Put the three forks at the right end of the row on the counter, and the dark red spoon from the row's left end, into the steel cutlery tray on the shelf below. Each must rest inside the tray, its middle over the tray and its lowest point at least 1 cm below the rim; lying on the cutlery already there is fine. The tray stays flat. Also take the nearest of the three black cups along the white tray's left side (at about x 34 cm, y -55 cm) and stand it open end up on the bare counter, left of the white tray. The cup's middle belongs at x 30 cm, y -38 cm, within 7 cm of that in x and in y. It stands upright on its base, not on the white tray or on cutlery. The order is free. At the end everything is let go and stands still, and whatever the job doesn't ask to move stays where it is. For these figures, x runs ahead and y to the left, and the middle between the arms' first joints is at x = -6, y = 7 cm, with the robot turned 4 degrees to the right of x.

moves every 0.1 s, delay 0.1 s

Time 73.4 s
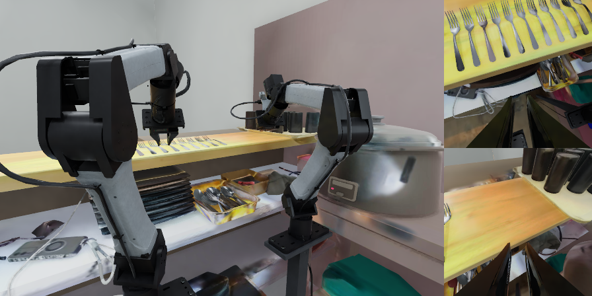C512 R543528485493553585599493512025 L459531414485579560596497528024

R513489528508502502500
R513488528509502502500
R514486530510502502500
R521486536511504502500
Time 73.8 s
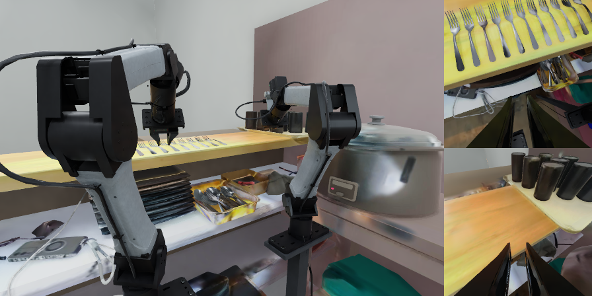C512 R550527494498548588600494506025 L459531414485579560596497528024

R515488529509503501500
R514486529510502501500
R516483531511503501500
R521482535511504502500
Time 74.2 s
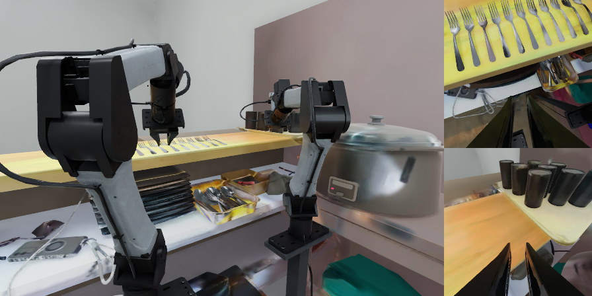C512 R556528503503543590600494499025 L459531414485579560596497528024

R516482529510503501500
R512477526511502501500
R509470523512502501500
R510470522512502501500
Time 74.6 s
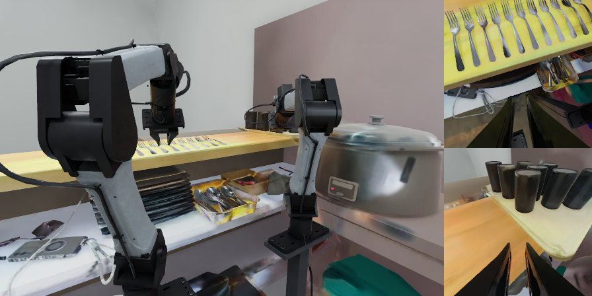C512 R563530511508541591600495493025 L459531414485579560596497528024

R509474520510502501500
R508477516509502501500
R506478514508501501500
R505478512508501501500
